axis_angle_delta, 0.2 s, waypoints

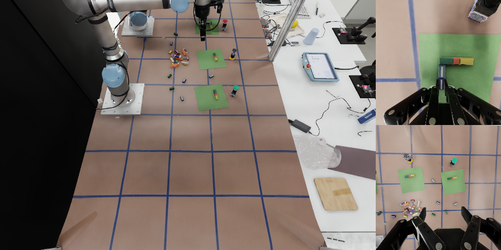R 489 -212 360, 9 -4 -100, 0 -100 4, 87. L 546 419 17, -1 0 -100, -3 -100 0, 15. Camera 416 -1107 1033, 0 47 -88, 100 1 0

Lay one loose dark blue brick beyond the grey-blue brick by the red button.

right position: 0.0 0.0 0.0
left position: -0.1 -0.1 1.0; rotation: 0.48 -0.31 0.82 0.4; gripper: 2.7
